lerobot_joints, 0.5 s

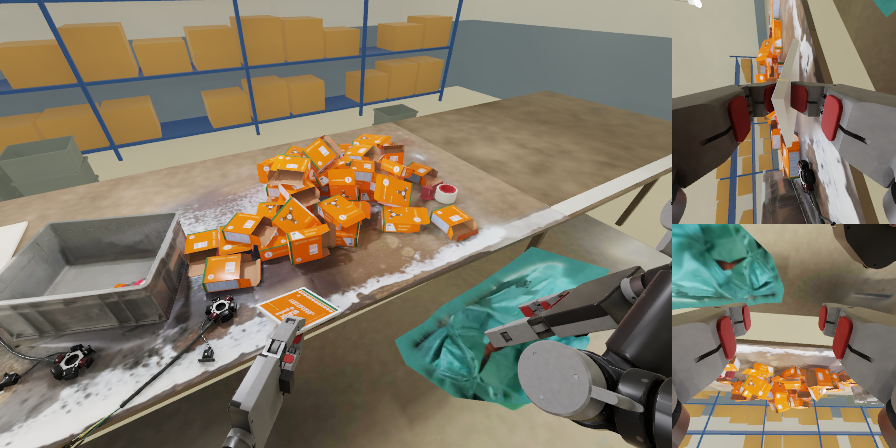R joints -44 113 -69 113 -23 -131 -55, 451 -403 129, 36 21 -91, -50 86 0, 106. L joints -63 -96 143 -79 123 43 -21, 482 92 88, 95 -26 -20, -19 6 -98, 13. Torso joints 88. Base. Camera 75 -1 733, 78 0 -63, 0 -100 0
{"right_j1.pos": -43.6, "right_j2.pos": 113.3, "right_j3.pos": -69.1, "right_j4.pos": 113.3, "right_j5.pos": -22.6, "right_j6.pos": -130.7, "right_j7.pos": -54.9, "right_grip.pos": 100, "left_j1.pos": -63.0, "left_j2.pos": -96.0, "left_j3.pos": 142.7, "left_j4.pos": -78.6, "left_j5.pos": 123.0, "left_j6.pos": 43.0, "left_j7.pos": -21.0, "left_grip.pos": 12, "t1.pos": 88.1, "forward.pos": 0.0, "left.pos": 0.0, "turn_left.pos": 0.0}

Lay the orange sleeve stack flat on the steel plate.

{"right_j1.pos": -43.6, "right_j2.pos": 113.3, "right_j3.pos": -69.1, "right_j4.pos": 113.4, "right_j5.pos": -22.6, "right_j6.pos": -130.7, "right_j7.pos": -54.9, "right_grip.pos": 100, "left_j1.pos": -56.4, "left_j2.pos": -101.5, "left_j3.pos": 144.2, "left_j4.pos": -98.6, "left_j5.pos": 109.4, "left_j6.pos": 34.2, "left_j7.pos": 8.6, "left_grip.pos": 12, "t1.pos": 88.1, "forward.pos": 0.0, "left.pos": 0.0, "turn_left.pos": 0.0}
